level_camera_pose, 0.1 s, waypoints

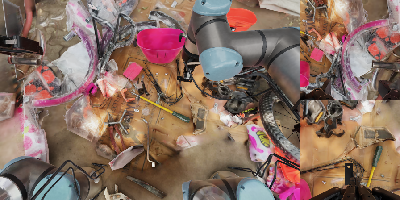R 126 538 335, -1 100 3, -24 2 -97, 3. L -365 344 303, -1 87 49, -100 -2 2, 87. Camera 764, -3 92 39, 100 3 0
R532635334499600503476502403003 L409586326499587549400498502087

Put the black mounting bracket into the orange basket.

R542627359499600503457503410000
